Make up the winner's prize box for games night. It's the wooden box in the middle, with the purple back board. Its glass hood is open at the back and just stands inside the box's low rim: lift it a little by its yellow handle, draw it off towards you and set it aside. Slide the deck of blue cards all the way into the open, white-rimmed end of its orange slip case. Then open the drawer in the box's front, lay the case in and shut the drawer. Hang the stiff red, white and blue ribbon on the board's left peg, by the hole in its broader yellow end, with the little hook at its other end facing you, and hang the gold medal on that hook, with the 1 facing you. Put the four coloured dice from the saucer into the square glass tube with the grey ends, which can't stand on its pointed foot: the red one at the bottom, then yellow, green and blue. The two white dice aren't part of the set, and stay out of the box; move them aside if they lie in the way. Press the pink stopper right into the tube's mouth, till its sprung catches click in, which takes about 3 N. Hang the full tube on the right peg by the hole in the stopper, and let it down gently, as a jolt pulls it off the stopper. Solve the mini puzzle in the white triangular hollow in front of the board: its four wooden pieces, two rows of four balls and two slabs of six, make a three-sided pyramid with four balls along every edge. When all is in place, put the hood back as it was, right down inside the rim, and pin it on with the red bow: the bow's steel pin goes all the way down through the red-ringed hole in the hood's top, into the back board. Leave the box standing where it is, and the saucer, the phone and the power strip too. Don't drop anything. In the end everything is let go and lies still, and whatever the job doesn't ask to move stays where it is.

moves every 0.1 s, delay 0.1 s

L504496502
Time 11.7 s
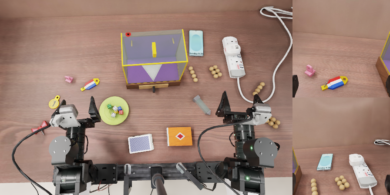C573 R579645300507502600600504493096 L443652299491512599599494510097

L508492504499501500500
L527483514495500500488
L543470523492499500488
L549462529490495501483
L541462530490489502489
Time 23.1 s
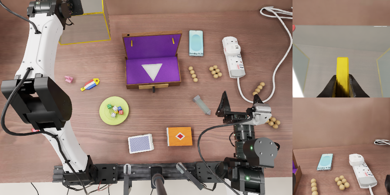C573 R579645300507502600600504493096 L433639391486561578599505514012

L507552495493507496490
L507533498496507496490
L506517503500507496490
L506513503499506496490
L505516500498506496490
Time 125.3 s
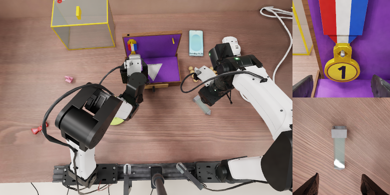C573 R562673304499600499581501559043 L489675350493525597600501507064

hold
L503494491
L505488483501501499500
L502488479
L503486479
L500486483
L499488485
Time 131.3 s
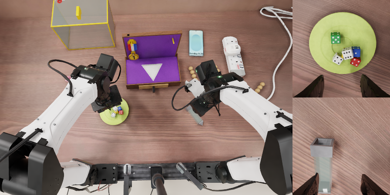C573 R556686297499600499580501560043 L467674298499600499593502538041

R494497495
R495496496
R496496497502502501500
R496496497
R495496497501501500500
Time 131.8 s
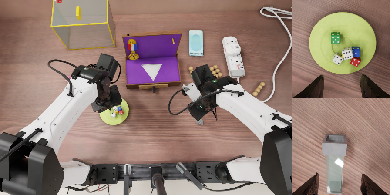C573 R554688294500600497581502558043 L467674298499600499593501538041

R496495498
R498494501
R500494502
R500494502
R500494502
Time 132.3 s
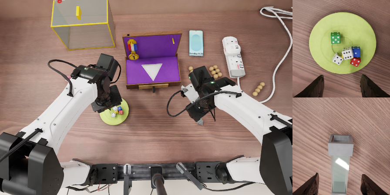C573 R553688293500600497581502558043 L467674298499600499593501538041

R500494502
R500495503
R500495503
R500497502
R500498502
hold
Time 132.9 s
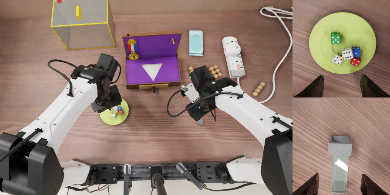C573 R553687294499600499582501558043 L467674298499600499593501538041

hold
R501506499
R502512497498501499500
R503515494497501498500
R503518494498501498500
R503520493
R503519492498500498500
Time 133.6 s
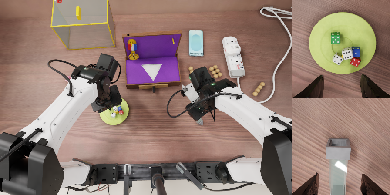C573 R553689294499600501582500557043 L467674298499600499593501538041

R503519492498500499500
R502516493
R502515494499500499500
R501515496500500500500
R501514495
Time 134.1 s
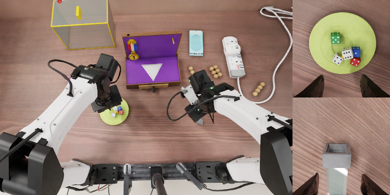C573 R553693295499600504582499557043 L467674298499600499593501538041

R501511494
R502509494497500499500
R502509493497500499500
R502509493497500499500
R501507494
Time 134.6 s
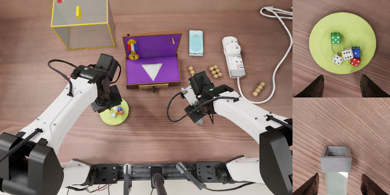C573 R553694294499600504582499557043 L467674298499600499593501538041

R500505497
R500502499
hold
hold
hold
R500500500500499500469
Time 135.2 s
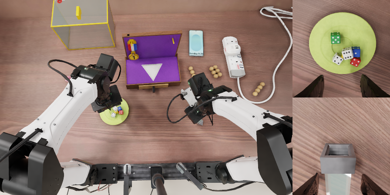C573 R553695293499600502582499557043 L467674298499600499593501538041

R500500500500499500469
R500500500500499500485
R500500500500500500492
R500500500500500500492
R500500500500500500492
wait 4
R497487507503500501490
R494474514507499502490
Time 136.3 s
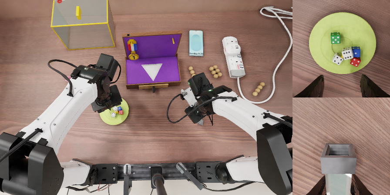C573 R553695293499600502582499557022 L467674298499600499593501538041

R493461515508499503490
R492450515508499504490
R481442512511494509490
R470438509514489514490
R455450504517481521490
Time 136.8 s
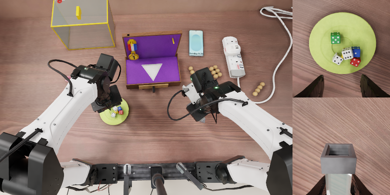C573 R550680294495599509580499560022 L467674298499600499593501538041

R444465500518476526490
R436483495517472528490 L498507497499500500500
R434495488515470527490 L497515493498500501500
R435508486513469527490 L497520491497500501500
R437516485513468527490 L496523487495500501500
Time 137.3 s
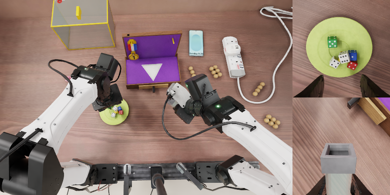C573 R525675297456585529556500583022 L467676300499600502593500537041

R454518484508474520490 L497519492496500501500
R471518482503480512490 L497515496498500501500
R484507488502488507490 L497511495
R490499493501492505490 L496509491497500501500
R494497495500495503490 L496508489496500501500
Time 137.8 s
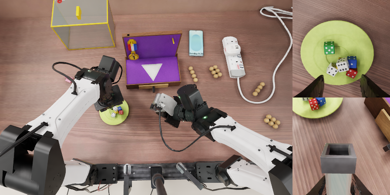C573 R514681294437573525537500593022 L468679301500600503593499537041

R495496497500496503490 L496508489496500501500
R496496498501497502490 L496508490496500501500
R496496498501497502490 L496508490497500501500
R497497498500497502490 L497506492
R497497499 L498503496
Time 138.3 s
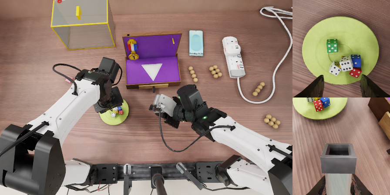C573 R513681293435572523534501594022 L467681298499600500593501538041

R498498500
R499498501
R500499502
R500499502
R500499502
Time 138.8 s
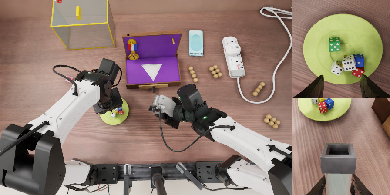C573 R512681293434572522532501595022 L467681298499600500593501538041

R500499502
R500499502
R500499502
R500499502
R500498502
R499498501 L502495504500494496493
R499498501 L504490509500489493493
R500498501 L505490509498479489489
R500498502 L506490510496472486492
R499498501 L507500505495475488494
L508509501495480491500
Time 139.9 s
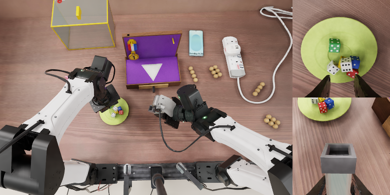C573 R512680293434572522532501595022 L466680300510600498582493557026

L509516498495488494500
L508520495496493497500
L505515494496496498500
L504508495497497499500
L503503498498498499500
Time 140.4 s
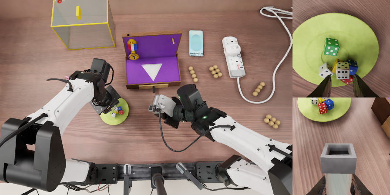C573 R512680293434572522532501595022 L468685300515599497576491564025

L503503499
L503503498
L503503498
L502502499
hold
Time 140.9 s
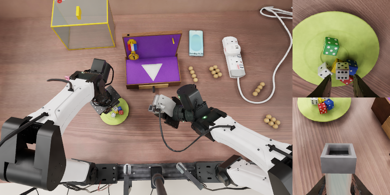C573 R512680293434572522532501595022 L468685299515599496575491566025

hold
hold
hold
L501503500
L501505500
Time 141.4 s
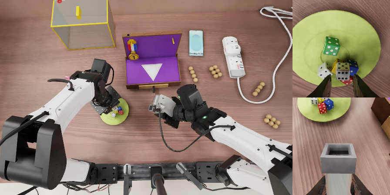C573 R512680293434572522533501595022 L468686299515599496574491566025

L501505499
L502506497
L502508498
L502506498
L502504497
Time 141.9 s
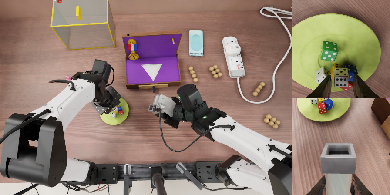C573 R512680293434572522533501595022 L469688300515599496574491567025

L502501497
L502501498
L502501498
L502501498
L501501498
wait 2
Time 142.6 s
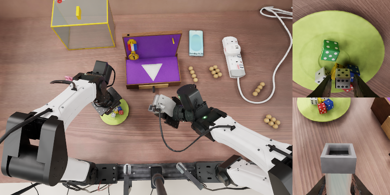C573 R512680293434572522533501595022 L469688299515599495574492566025

hold
L500499500500500500486
L500499500500500500486
L500500500500500500493
hold
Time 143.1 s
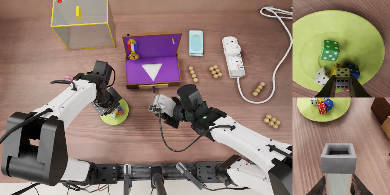C573 R512680293434572522533501595022 L469688299515599495574492566015

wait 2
L501486507503500499506
L503472514507501498500
L503461515508500498500
L503453516509500498500
L508465513506500501500
L514479511502500504500
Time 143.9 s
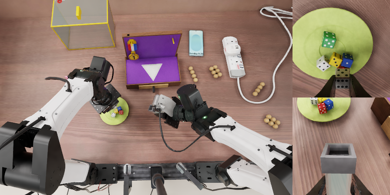C573 R512680293434572522533501595022 L470679300516599498575489566015

L525490513503500507500
L531495518504498509500
L522497515504497508500
L522497515505495510500
L525497515505495512500
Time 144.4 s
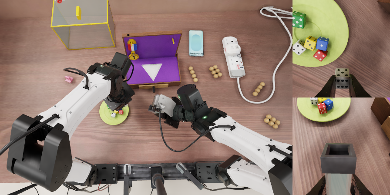C573 R512680293434572522533501595022 L482678301509600497578495563015

L522510511503496510500
L511519507502495508500
L500520504501495506500
L496519502501496505500
L494520501500497504500
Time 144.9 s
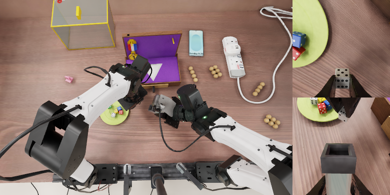C573 R512680293434572522533501595022 L490684303502600499576499564015

L493519501500498504500
L493517501500499504500
L493513502501499503500
L493512502501499503500
L493511501500499503500
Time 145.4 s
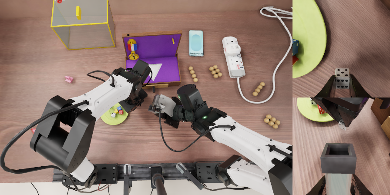C573 R512680293434572522533501595022 L489690303502600499576499565015

L493511501500499503500
L494511502500499503500
L494509502500499503500
L494506502500499503500
L494504502501499503500
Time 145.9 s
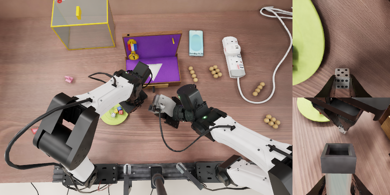C573 R512680293434572522533501595022 L489693303501600499576500565015

L494503502501499503500
L494503502501499503500
L494502502501499503500
L495502502
L496501501
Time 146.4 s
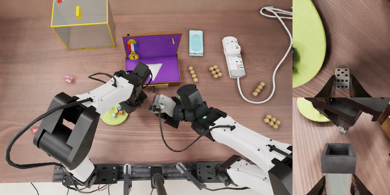C573 R512680293434572522533501595022 L489693303500600499576501565015

L497501501
hold
hold
hold
hold
L500500500499500500514
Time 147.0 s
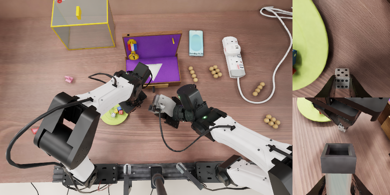C573 R512680293434572522533501595022 L488693303498600500576501565015

L500500500499500500509
hold
L501498500
L501498500
L501498501
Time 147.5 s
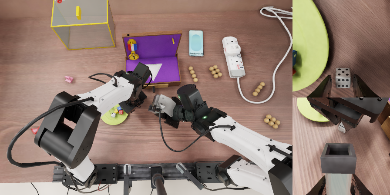C573 R512680293434572522533501595022 L488694303498600499576502565024

L502498501
L509484506504501497500
L516469511507502494500
L514456511507502494500
L513446509507502494500
L499460499505511494500
L487478492504521494500
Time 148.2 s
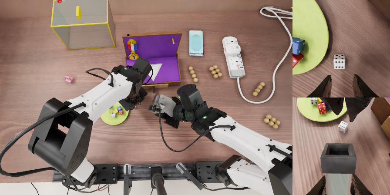C573 R512680293434572522533501595022 L489682304500600503577498564024

L478491483503533494500
L472498477501542494500
L474502477501548493500
L477504477501551492500
L483505481500543494500
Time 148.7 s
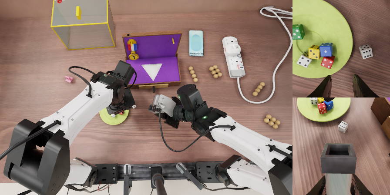C573 R512680293434572522533501595022 L477683296506600499597494525024

L489504486500534495500
L496501492501522496500
L499499495501513497500
L502496497502507497500
L502496498502504497500
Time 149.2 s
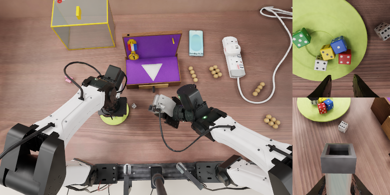C573 R512680293434572522533501595022 L474684293507600496600493498024

L502496498502502497500
L502497498501502497500
L502497499
hold
hold
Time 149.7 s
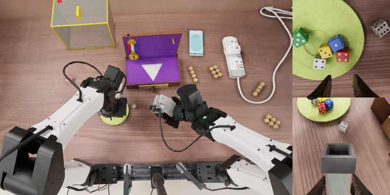C573 R512680293434572522533501595022 L474684292509599496599491496024

hold
hold
hold
L500504500
L500508500
L500510500
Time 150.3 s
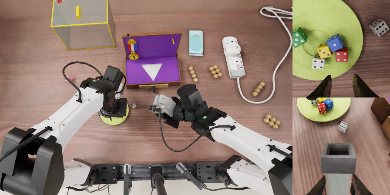C573 R512680293434572522533501595022 L474684293510599497599490496024

L500509500498499500500
L500510498
L501512496497499499500
L501514494497499499500
L500511495497499499500
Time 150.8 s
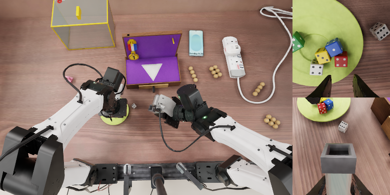C573 R512680293434572522533501595022 L475686293512599499599488496024

L500508496497499500500
L500506498497499501500
L500506498
L500506498
L500505498
L500504499
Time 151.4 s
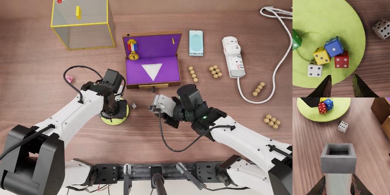C573 R512680293434572522533501595022 L474688292512599497599488496024

hold
hold
hold
hold
hold
